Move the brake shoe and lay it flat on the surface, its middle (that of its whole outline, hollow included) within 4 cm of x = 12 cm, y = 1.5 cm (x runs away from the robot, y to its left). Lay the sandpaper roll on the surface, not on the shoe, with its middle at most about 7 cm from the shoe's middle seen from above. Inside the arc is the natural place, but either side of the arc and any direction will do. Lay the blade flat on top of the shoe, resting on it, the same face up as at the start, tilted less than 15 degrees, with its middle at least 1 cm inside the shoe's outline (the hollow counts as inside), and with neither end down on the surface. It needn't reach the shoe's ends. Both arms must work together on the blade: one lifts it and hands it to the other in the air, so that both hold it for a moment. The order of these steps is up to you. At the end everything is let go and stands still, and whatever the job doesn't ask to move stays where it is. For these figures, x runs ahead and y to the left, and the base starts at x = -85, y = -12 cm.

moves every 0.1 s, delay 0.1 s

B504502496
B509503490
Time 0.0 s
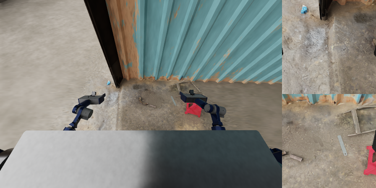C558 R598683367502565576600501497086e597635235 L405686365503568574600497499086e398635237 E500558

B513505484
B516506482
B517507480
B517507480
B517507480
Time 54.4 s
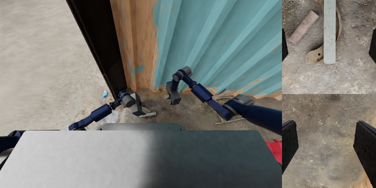C558 R561684346515599503481500598050e599607293 L504692330540591507516500401076e421624274 E500558

hold
hold
hold
hold
hold
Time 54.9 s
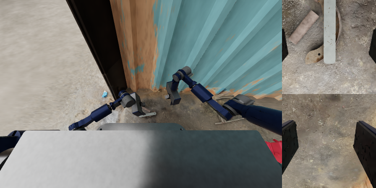C558 R561684346515599503481500598050e599607293 L504692330540591507516500401076e421624274 E500558

hold
hold
hold
hold
hold
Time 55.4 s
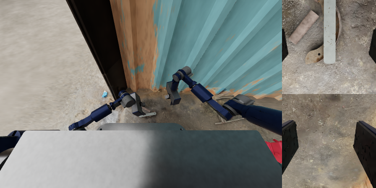C558 R561684346515599503481500598050e599607293 L504693330540591507516500401076e421624274 E500558

done
